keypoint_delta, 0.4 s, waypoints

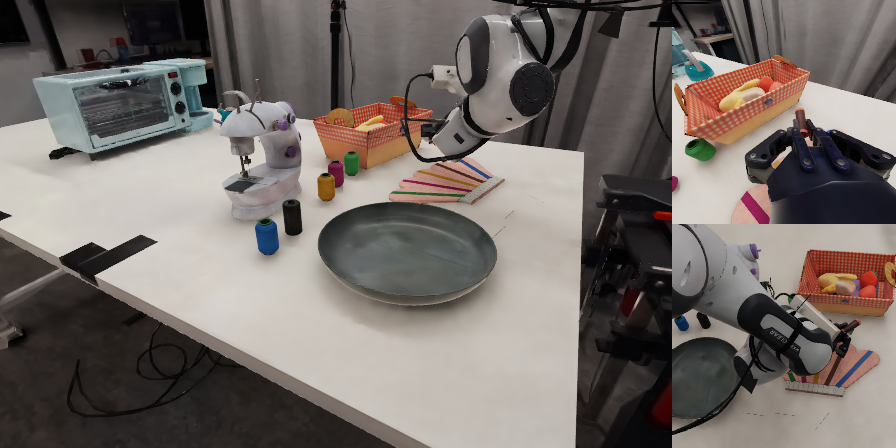R 224 253 846, -14 46 88, 99 8 12, 19. Camera 320, -1 49 87, 100 3 0

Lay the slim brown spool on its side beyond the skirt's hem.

R492545520513495504474489502
